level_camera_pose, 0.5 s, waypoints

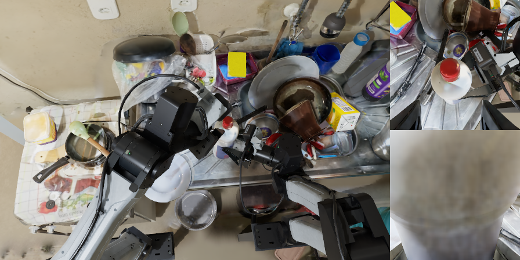R 87 739 285, -90 12 42, 43 2 90, 55. L 33 552 250, 57 67 49, 66 -1 -75, 49. Camera 884, -1 92 40, 100 1 0
R522685321410512542543502590055 L508638312557567549566499425049

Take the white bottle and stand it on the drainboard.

R521692321410512542542502591015 L508637312558566549565499424050
